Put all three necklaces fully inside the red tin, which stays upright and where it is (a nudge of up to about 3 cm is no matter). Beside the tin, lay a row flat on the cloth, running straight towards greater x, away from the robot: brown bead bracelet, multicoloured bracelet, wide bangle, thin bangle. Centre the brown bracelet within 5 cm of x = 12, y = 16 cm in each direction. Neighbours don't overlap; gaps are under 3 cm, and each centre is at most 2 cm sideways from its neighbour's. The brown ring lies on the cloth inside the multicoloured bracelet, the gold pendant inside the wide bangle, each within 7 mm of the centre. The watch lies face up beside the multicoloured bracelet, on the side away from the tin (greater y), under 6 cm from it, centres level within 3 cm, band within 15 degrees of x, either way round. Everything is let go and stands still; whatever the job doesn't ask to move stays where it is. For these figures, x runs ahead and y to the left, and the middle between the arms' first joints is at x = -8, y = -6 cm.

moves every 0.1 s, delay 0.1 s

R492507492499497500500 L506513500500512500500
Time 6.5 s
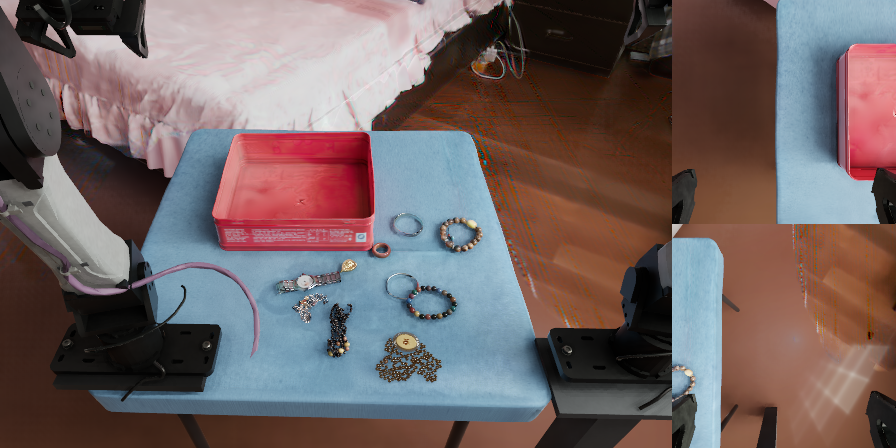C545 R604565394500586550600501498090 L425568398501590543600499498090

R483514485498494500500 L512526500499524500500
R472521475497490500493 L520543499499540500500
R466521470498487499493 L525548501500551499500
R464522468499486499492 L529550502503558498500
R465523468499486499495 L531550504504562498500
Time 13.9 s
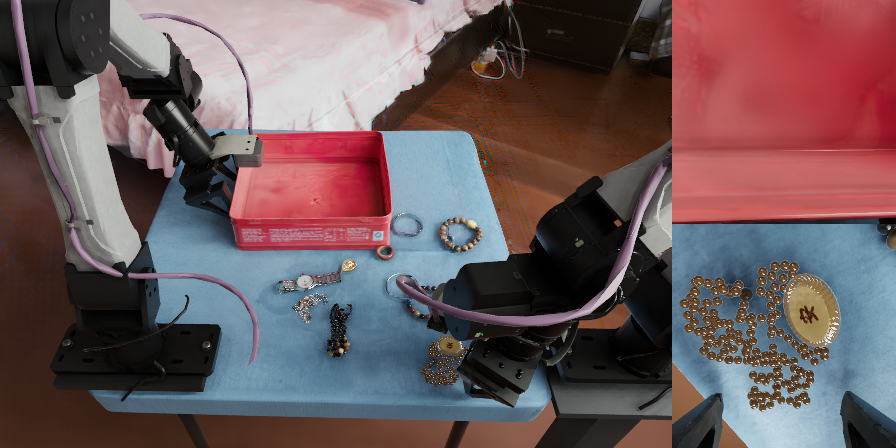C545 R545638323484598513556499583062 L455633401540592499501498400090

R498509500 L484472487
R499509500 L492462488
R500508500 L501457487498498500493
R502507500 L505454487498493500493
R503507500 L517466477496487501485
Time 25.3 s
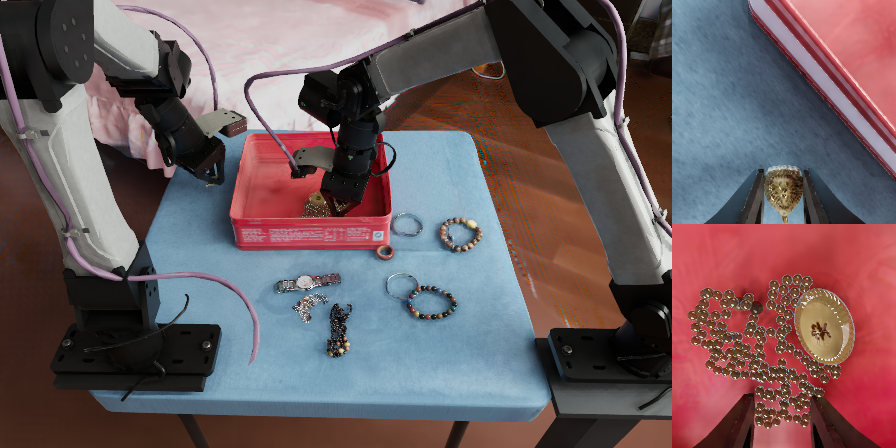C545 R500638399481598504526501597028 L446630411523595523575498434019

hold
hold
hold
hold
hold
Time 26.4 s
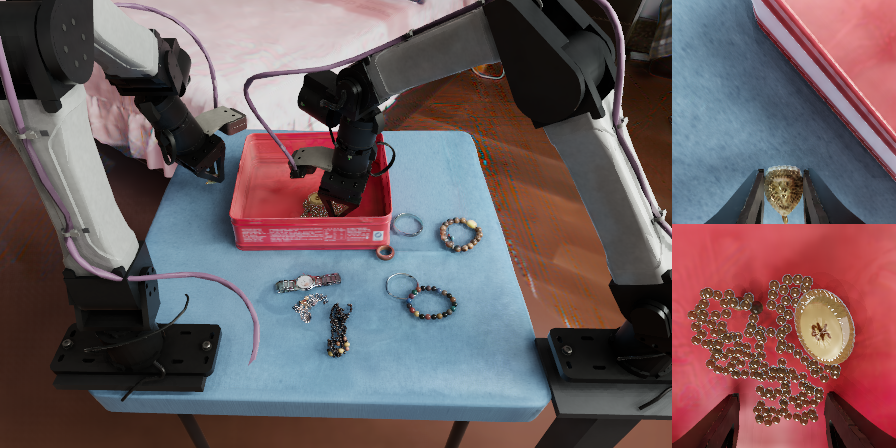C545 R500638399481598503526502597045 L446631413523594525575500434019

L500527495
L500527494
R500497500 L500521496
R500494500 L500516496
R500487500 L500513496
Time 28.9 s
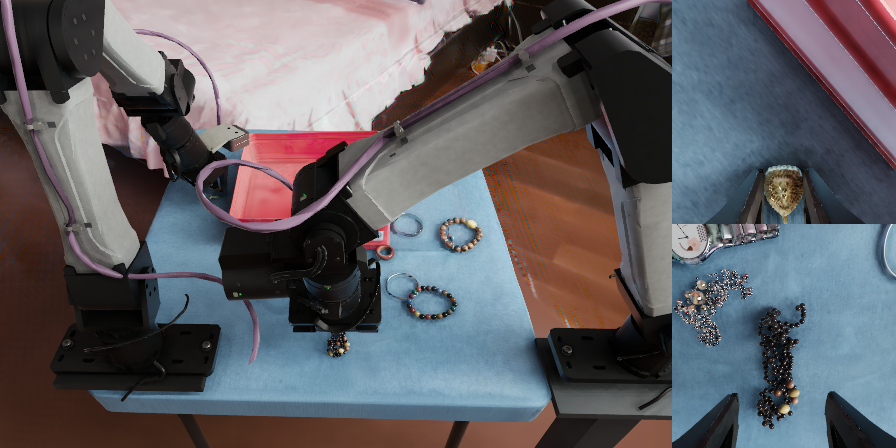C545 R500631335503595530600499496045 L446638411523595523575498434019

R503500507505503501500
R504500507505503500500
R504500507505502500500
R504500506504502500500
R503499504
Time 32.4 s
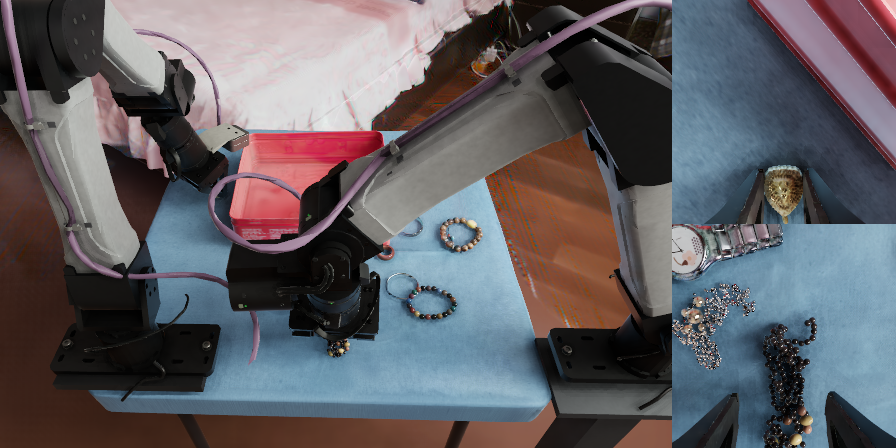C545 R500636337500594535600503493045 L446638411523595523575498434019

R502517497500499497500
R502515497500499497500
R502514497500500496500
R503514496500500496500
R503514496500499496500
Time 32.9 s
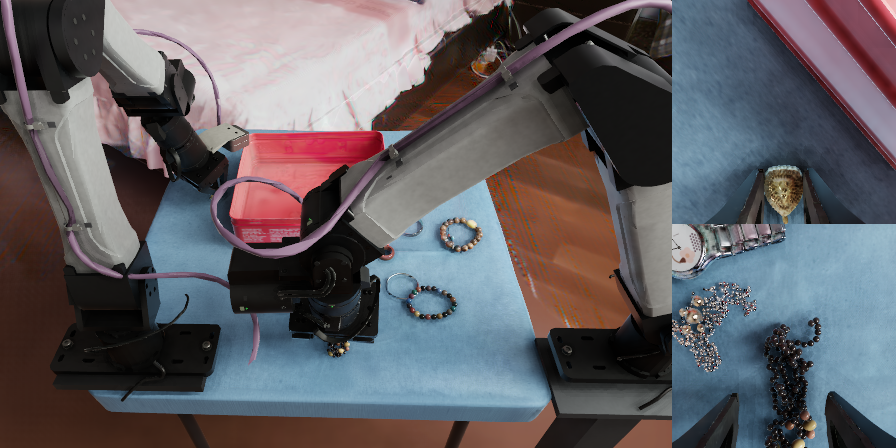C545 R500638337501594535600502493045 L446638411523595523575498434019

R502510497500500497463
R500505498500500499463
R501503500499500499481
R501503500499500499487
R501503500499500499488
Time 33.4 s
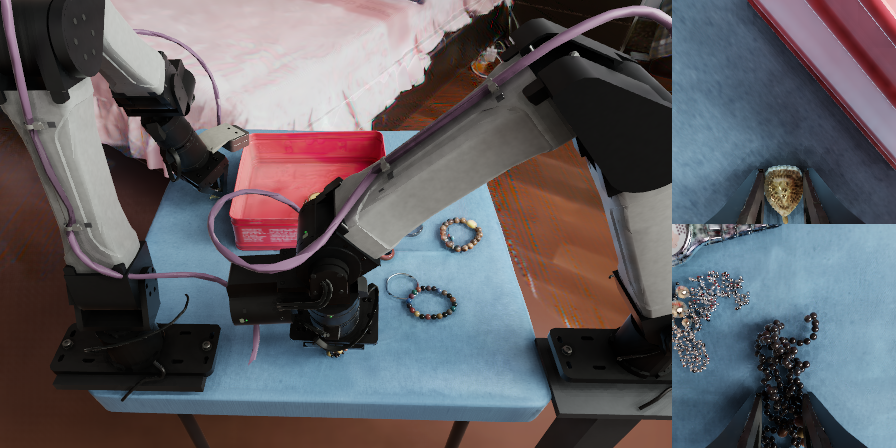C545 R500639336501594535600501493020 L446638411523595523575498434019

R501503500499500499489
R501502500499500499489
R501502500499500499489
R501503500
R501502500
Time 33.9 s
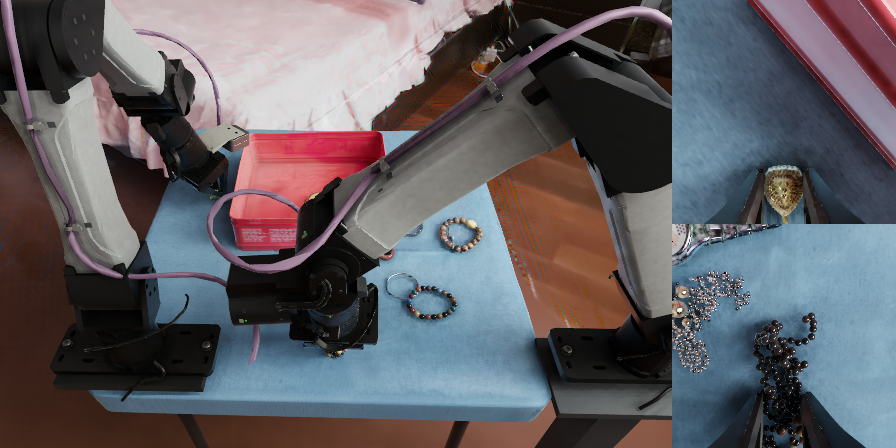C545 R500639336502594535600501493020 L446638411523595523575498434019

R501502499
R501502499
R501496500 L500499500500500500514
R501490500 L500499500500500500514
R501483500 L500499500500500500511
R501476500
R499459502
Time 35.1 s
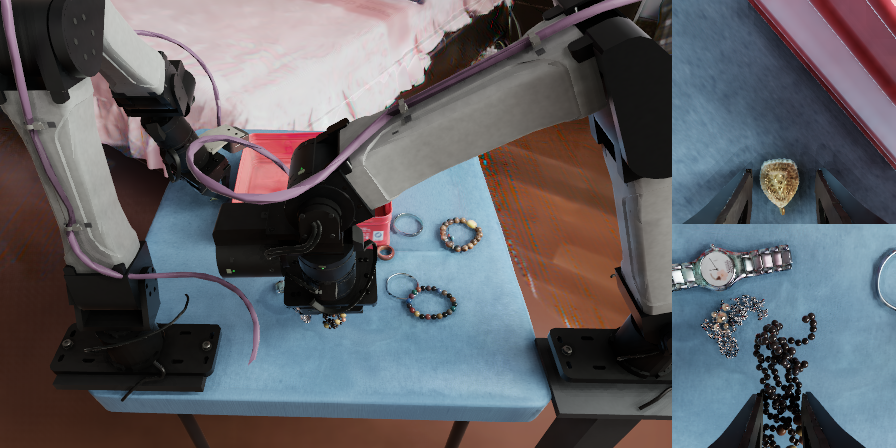C545 R499621344499595533600499505020 L446638410523595520575496434032

R498470585502459501490 L500464506
R493481584502455502490 L500450509504500500500
R488482581502452505490 L500443507503500500500
R485481581503450506490 L501442502
R480481583503450507490 L507452487499498501500
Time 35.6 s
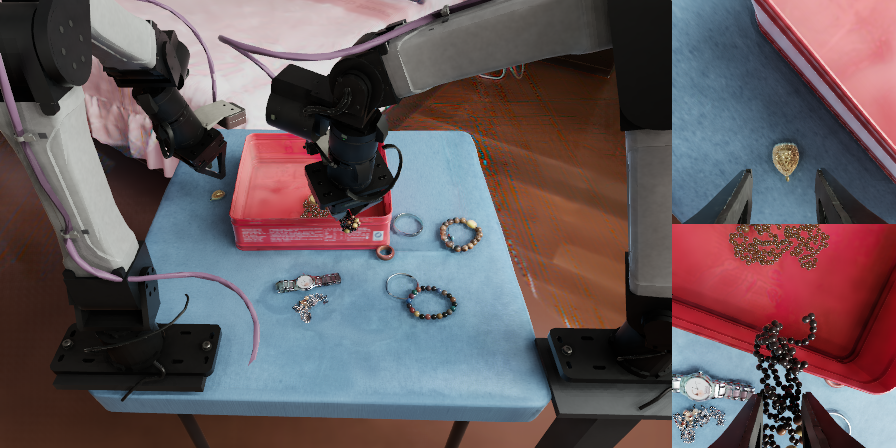C545 R503617383488596524587498550020 L446621412523594524575499434032

R479483584504450507490 L514461475497496502500
R481490582504450506490 L520476464497495502500
R485495578503450505490 L523486460497494503500
R489515560503457504490 L521495457497492503505
R493533543502463503490 L520499457496491503505
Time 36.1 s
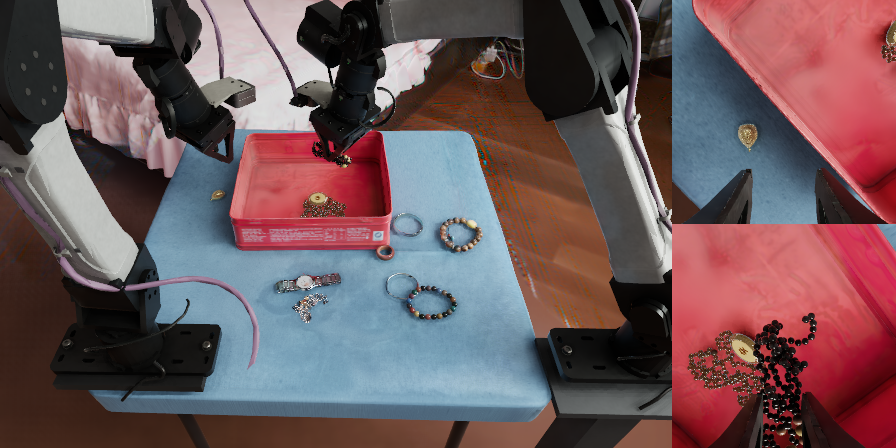C545 R499622418474595515554501584019 L457614398521596521576497435035

R496539517501474502490 L520498460497490503505
R491534507502482504490 L520498462498490503500
R487516504505489507490 L520498462499489503500
R487506507506493508490 L519499462499489503500
R487502509506495507490 L518498463499488503500
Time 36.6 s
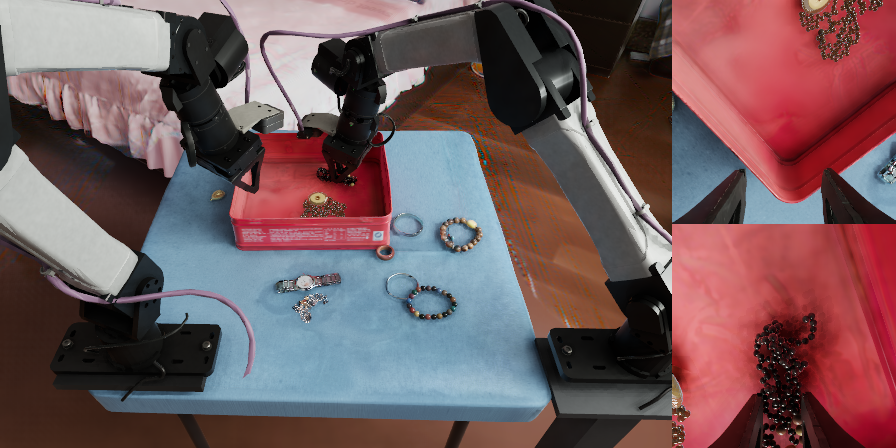C545 R500638420474596508539503592019 L468613381519597518578496438038

R488501509505497506490 L518498464499487504500
R491501506504497505490 L517499464499487504500
R494500504503498504490 L517500464499486503500
R495500502502498503490 L516500464500486503500
R497499501501498502490 L517499465500486503500
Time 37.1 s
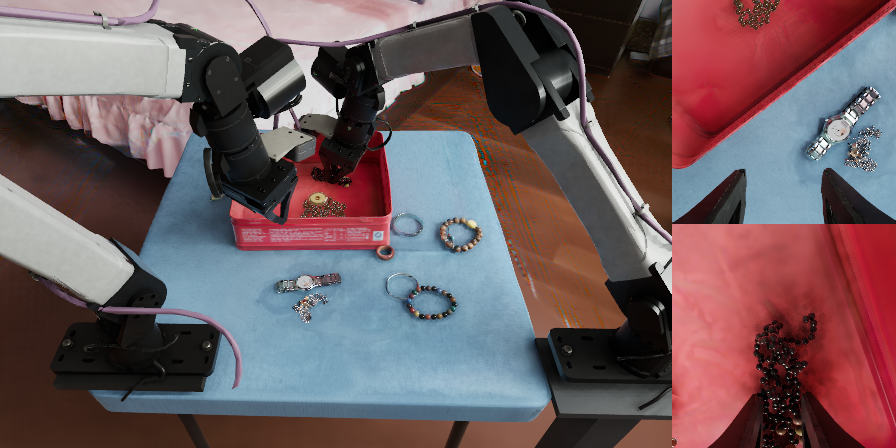C545 R498638422471595510538502592019 L479613365516598515581496441038

R497499501 L517499466501486503500
R497499500 L518499468501485503500
R498499500 L516509475501485502500
R498499500 L515518482502486501500
L510529494504488499500
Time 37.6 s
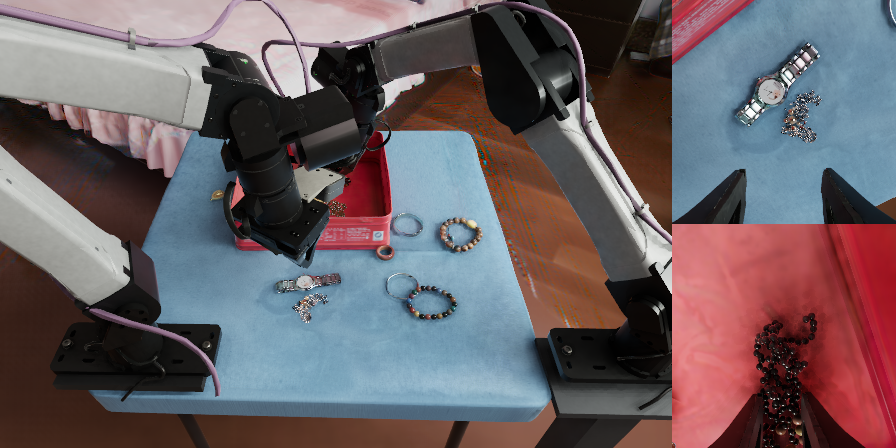C545 R497638422469595510537502593019 L487619349510599511585497448038

L505540502504491499500
L504535507505493498500
L508526509505496496500
L511511510506497494500
L510503509506498495500
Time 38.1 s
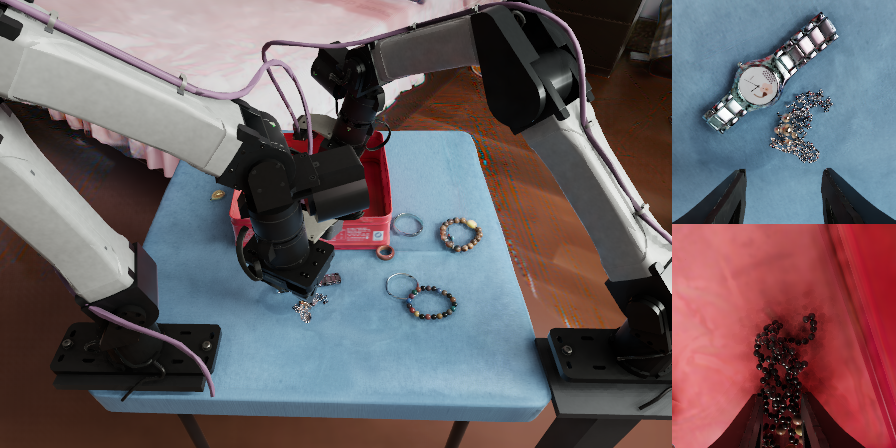C545 R497638422469595510537502593019 L486631348508599511588498453038

L507499508505498497500
L503498507504498499500
L501499506504498500500
L501499506504499500500
L501499505504499500500
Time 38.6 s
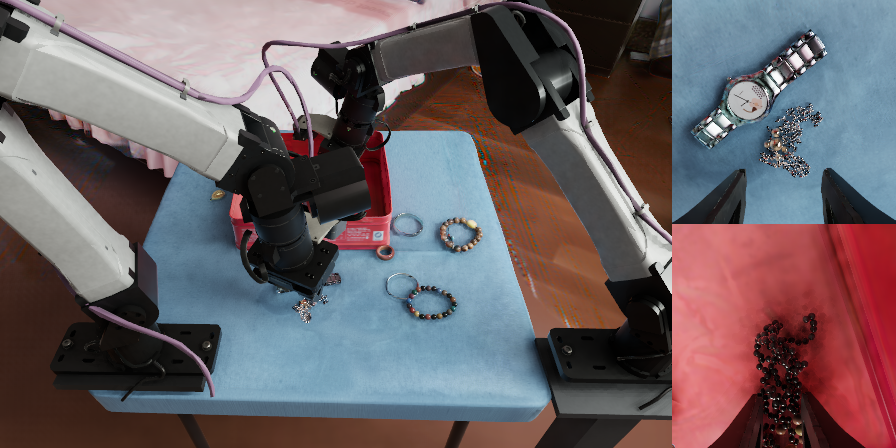C545 R497638422469595510537502593019 L488631349510598514589497454038

L500499503
hold
hold
hold
hold
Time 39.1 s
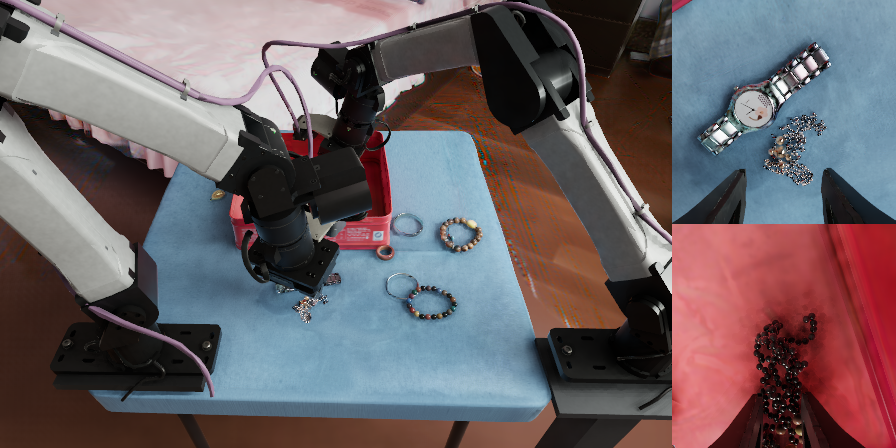C545 R497638422469595510537502593019 L488631350510598516589498454038

hold
R500498499 L500508499
R501496499 L500516499
R501496499500500500514 L499520499
R501496499500500500514 L500520500
R501496499500500500511 L503515501
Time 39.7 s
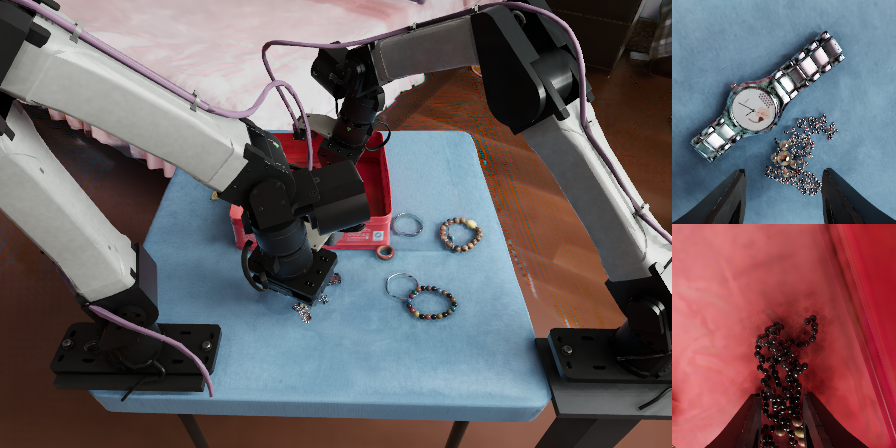C545 R497638422468594510536503593031 L487636349508598516589500454038

R502497501 L505511501
R502497501 L505509501
R502497501 L503508500
R502494501 L501506500
R502491501 L501503500
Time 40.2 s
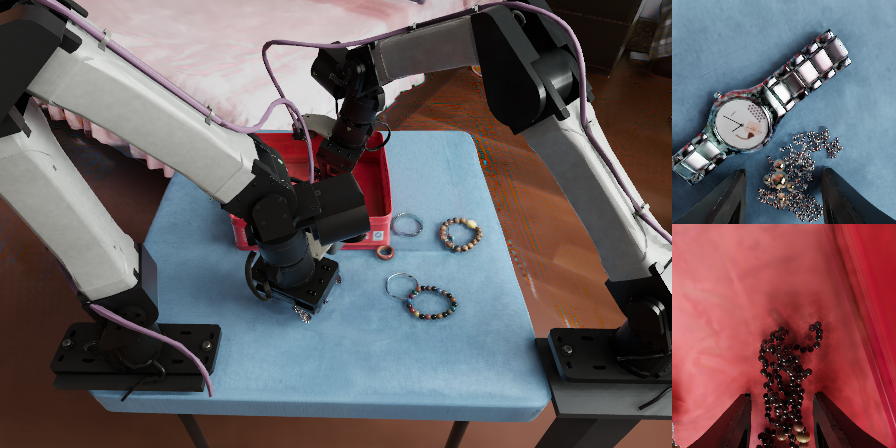C545 R497638421468594509536503593032 L488639350510598516589499454038

R502485501 L499503499
R502478501 L499503499
R503459501501502500500 L499503499
R503441502502504500500 L499503499
R523429498504512502500 L499503499499500500470
R543422493506521503500 L499503499499500500470
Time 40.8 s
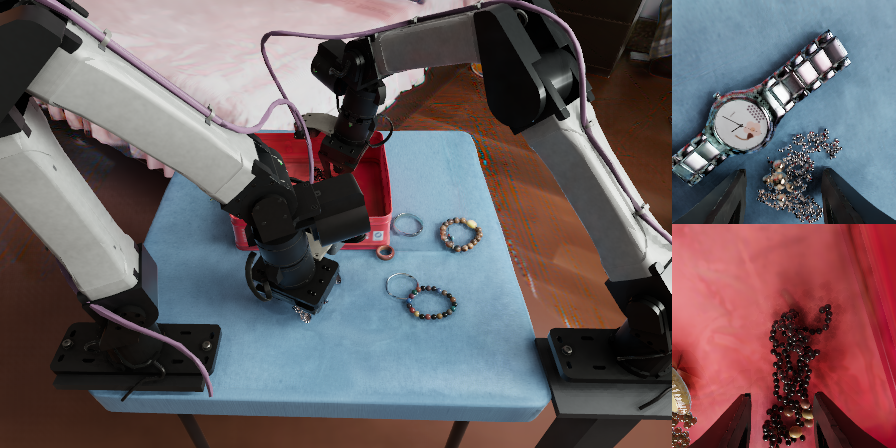C545 R499633419472596506538505593032 L488639350511598517589498454024

R566430484505527502500 L498503499499500501485
R575442488507531503500 L498503498498500501487
R579457491507533503500 L498503498498500501488
R578466490507533502500 L498503498498500501488
R575465491508533503500 L498497498
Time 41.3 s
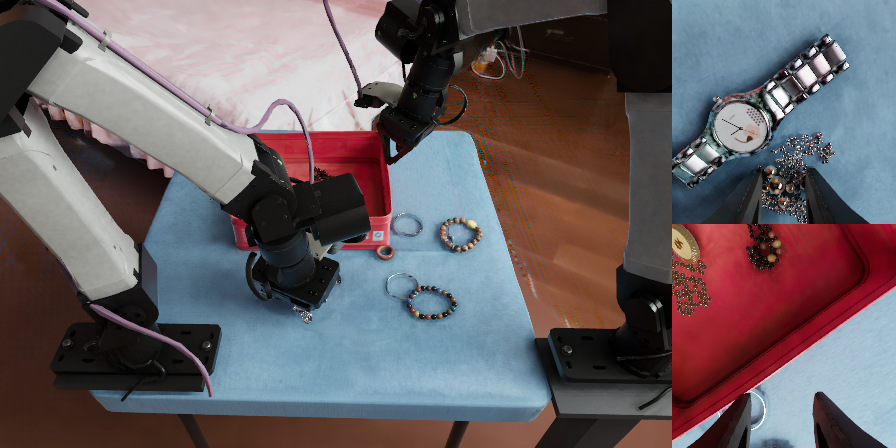C545 R531616406478597514566504575032 L488639350511598517589498454022

R575463490508532503500 L498490498
R576462489508532503500 L499483498
R579465487507532501500 L500477498
R580468482505532500500 L503460500
R582471478504531499500 L503448500
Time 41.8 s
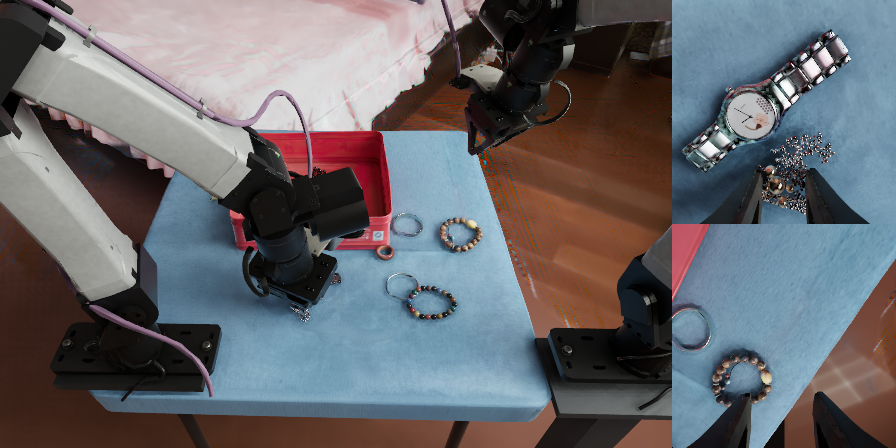C545 R566605397485595527591503540032 L488632350511598517589498454022

R583473476503530499500 L499433510499496500490
R583473474502530499500 L493426520498491501490
R574476475502526499500 L483441543498487503490
R564479476501521498500 L476460560497486505490
R544484481501513498500 L473482570496488506490
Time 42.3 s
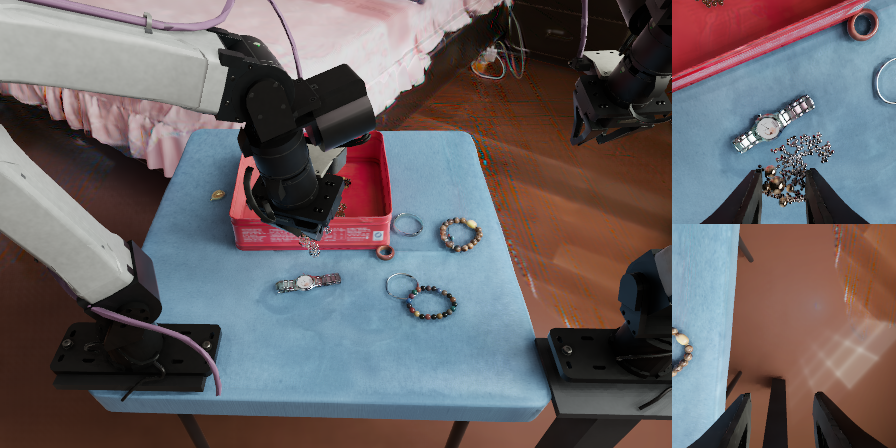C545 R597598387498595532600502501032 L486609368510597521596496473022

R529487487501508499500 L478493573496491505490
R513488495502502499500 L485495576497493501490
R505487500503500499500 L490493580499493499490
R502487503504500499500 L493502581501492497490
R503486504505500499500 L494512580501491497490
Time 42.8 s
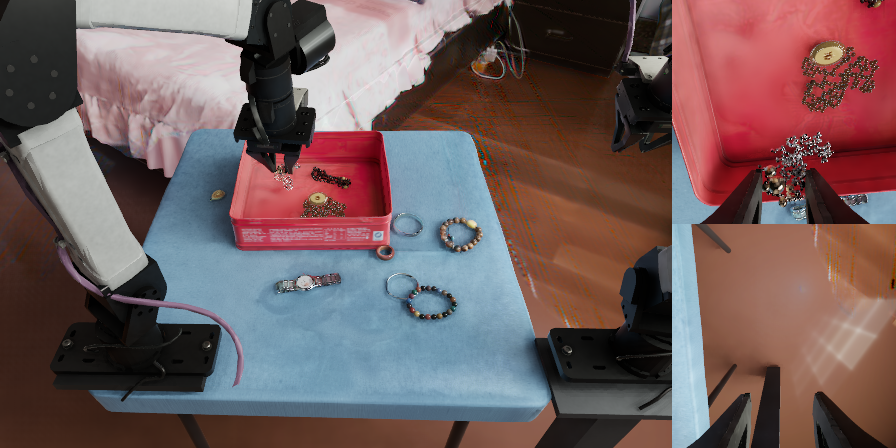C545 R602598384499596529600502497032 L478610397501598517600501492022

R503486505506500499500 L496536559501493497490
R503486505506500499500 L500553543502494497490
R502486505505501499500 L504553523503498497490
R502489505504501499500 L505547513503499497490
R501494503 L506531512504500496490
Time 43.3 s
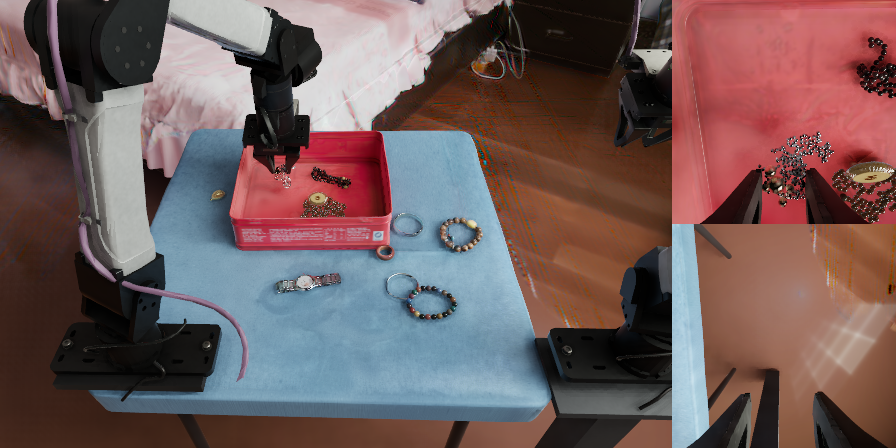C545 R602595385500594533600501497032 L475632411498599514600502501022

L507520512505500496490
L507514512504500496490
L504513508502500497490
L503509505
L502505503
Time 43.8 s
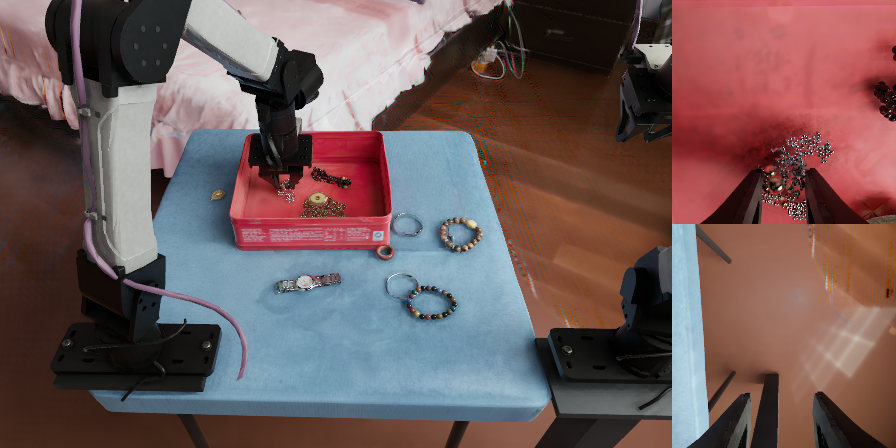C545 R602594385500594533600501497032 L476638413500598518600500501022

L502502503
L502501502
L501502501
hold
hold
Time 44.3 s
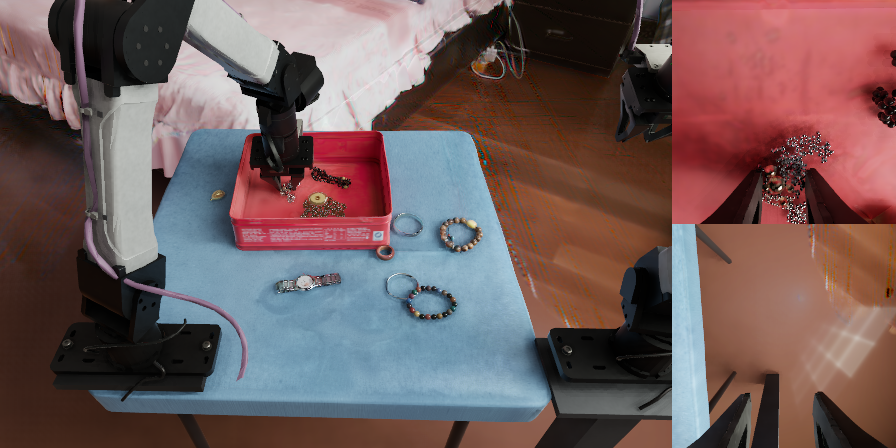C545 R602594385500594533600501497032 L477638413501598518600499501022

hold
hold
hold
hold
L500499501501500500514
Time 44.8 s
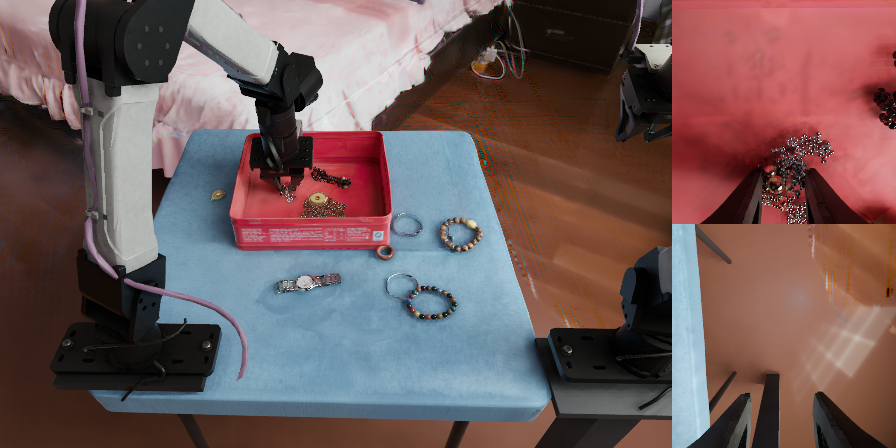C545 R602594385500594533600501497032 L477638413501598518600498501022

L500499501501500500514
L500499500500500500511
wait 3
L499497500
L499494500
L500487500
L500480501
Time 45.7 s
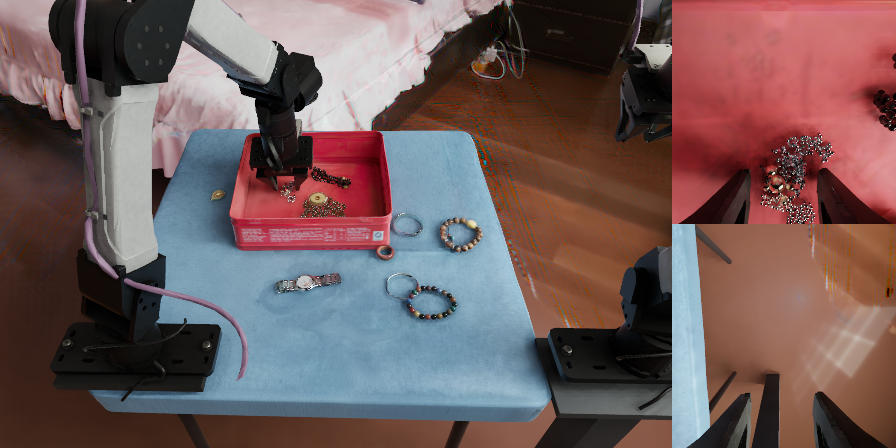C545 R602594385500594533600501496032 L476638413501599517600499501034

L502464503
L503449505
L504432496503514498508
L504424484502528499508
L507443455500542500513
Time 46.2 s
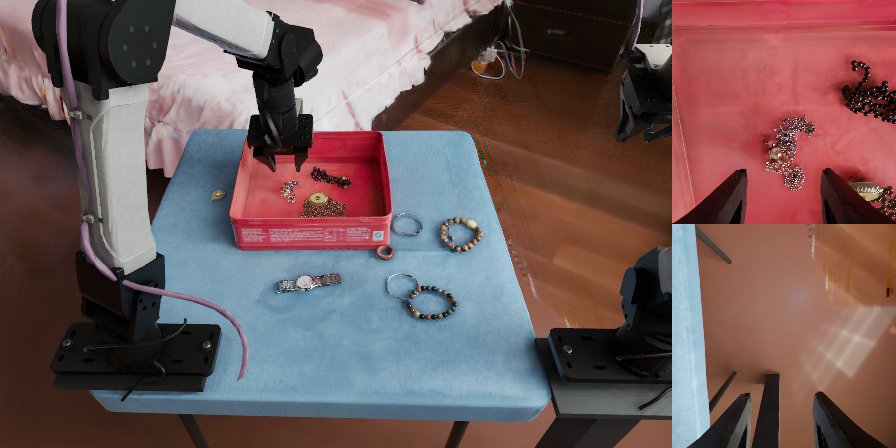C545 R602594385500594533600501496032 L477622413504598519600498492041

L511465433499551501510
L514487415498557502513
L516498410497559502508
L517498415498559500500
L517496419500558498500
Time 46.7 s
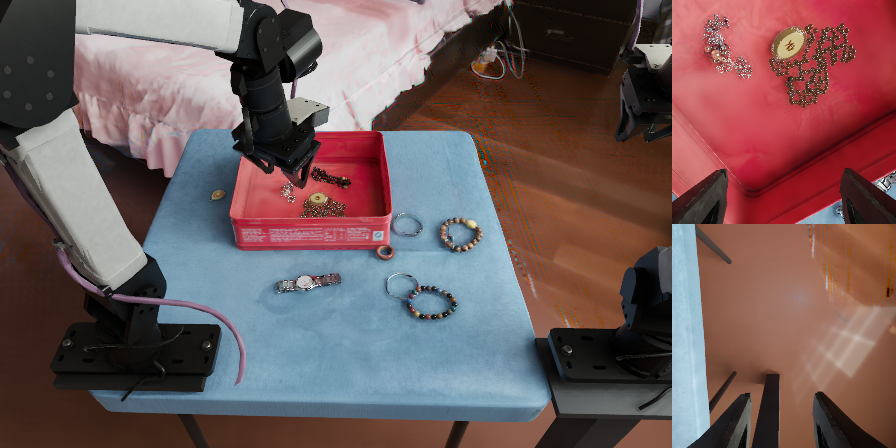C545 R602594385500594533600501496032 L481614384512599512574500432057

L516507425500557498500
L514518429500556498500
L509535453499539499500
L508544476500522498500
L509536495501509496500
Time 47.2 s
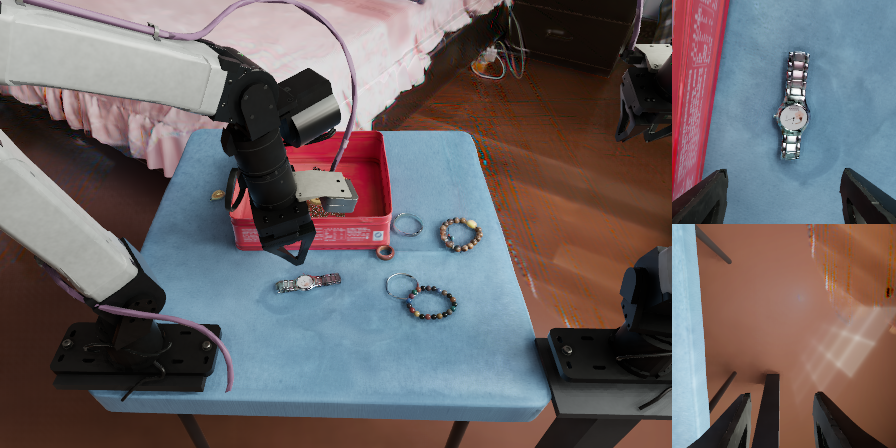C545 R602594385500594533600501496032 L484624358514599501523497403057

L512526502502505494500
L514510504503503493500
L513502503503503494500
L510499501501502495500
L507499499500502497500
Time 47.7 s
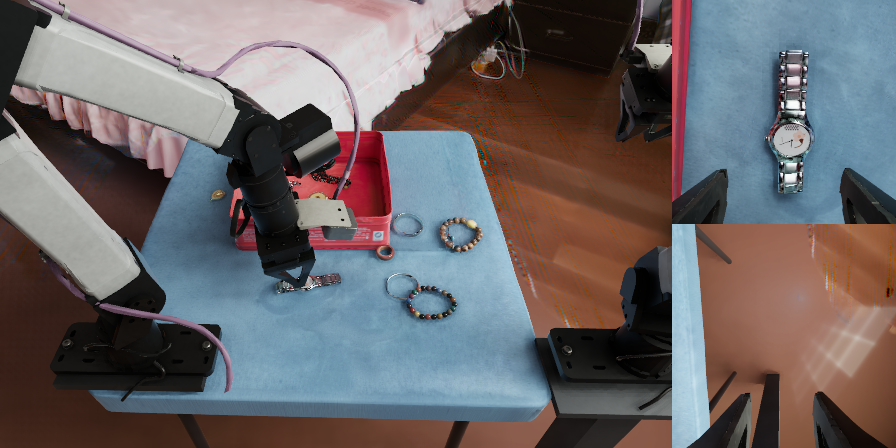C545 R602594385500594533600501496032 L485631360517599503521499402057

L505499498500502498500
L504500497
L504499497
L503500498
hold
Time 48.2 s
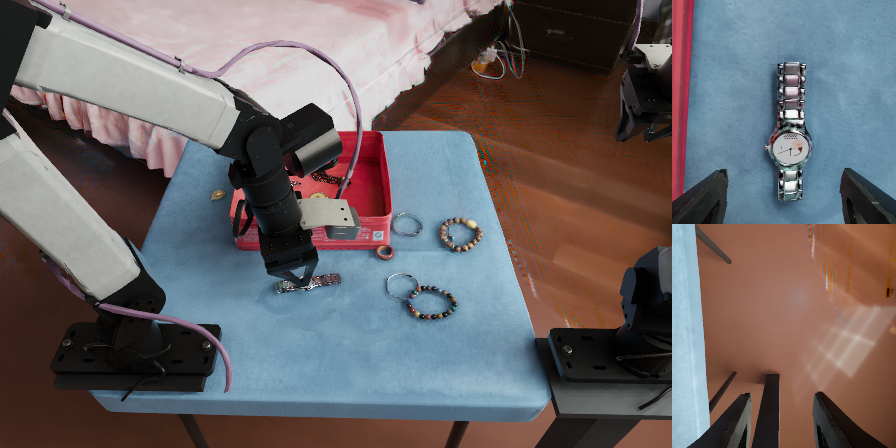C545 R602594385500594533600501496032 L486631359518598502519499402057

hold
hold
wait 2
L500508500
L502516500
L502520500
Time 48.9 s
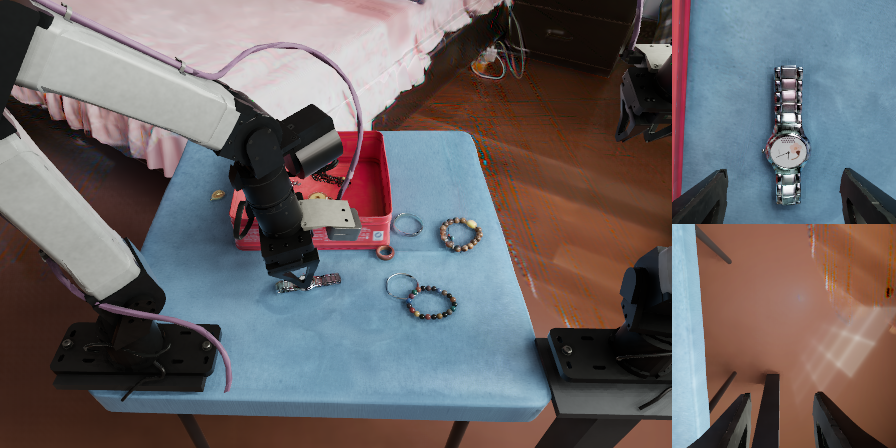C545 R602594385500594533600501496032 L486634358517599501519498402057

L503519501
L504513503
L505509504501499497500
L505507504
L504506503
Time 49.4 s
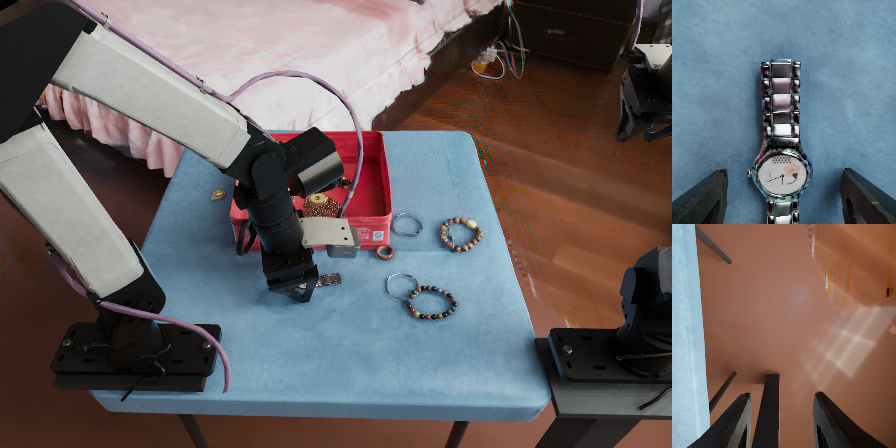C545 R602594385500594533600501496032 L487639358518598501518498402057

L502504503
L501503502
L499503501
L499503500
L499503501
L499503501
L499503501500499501462
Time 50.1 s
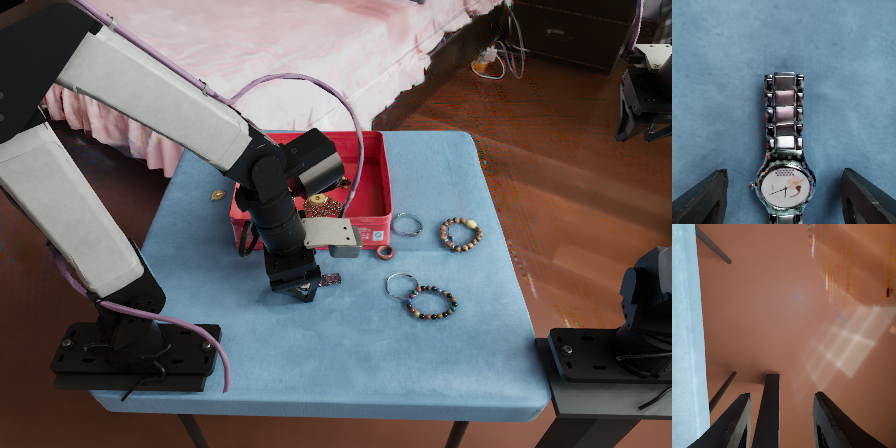C545 R602594385500594533600501496032 L488639359519598502518498402049

L499503500500500501462
L498503500500500501480
L497503500500499502488
L497503500500499502488
L497503500500499502488
L496497500
L496490500
L497483500
L498476501
